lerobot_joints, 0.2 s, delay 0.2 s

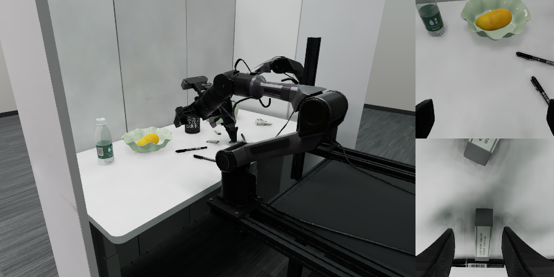R joints 36 129 -92 -5 71 -11, 312 -85 27, -16 -17 -97, 75 -66 0, 40. L joints -1 28 -26 -6 39 11, 197 282 224, 77 -9 -63, -12 -99 0, 99. Camera -427 862 490, 64 -68 -36, -73 -69 0
{"right_j1.pos": 36.3, "right_j2.pos": 128.5, "right_j3.pos": -91.8, "right_j4.pos": -4.6, "right_j5.pos": 71.0, "right_j6.pos": -10.8, "right_grip.pos": 40, "left_j1.pos": -1.2, "left_j2.pos": 28.4, "left_j3.pos": -25.5, "left_j4.pos": -6.5, "left_j5.pos": 39.4, "left_j6.pos": 11.4, "left_grip.pos": 99}

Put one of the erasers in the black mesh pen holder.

{"right_j1.pos": 35.5, "right_j2.pos": 131.3, "right_j3.pos": -90.2, "right_j4.pos": -5.0, "right_j5.pos": 66.7, "right_j6.pos": -9.9, "right_grip.pos": 0, "left_j1.pos": -1.2, "left_j2.pos": 28.4, "left_j3.pos": -25.5, "left_j4.pos": -6.5, "left_j5.pos": 39.4, "left_j6.pos": 11.4, "left_grip.pos": 100}
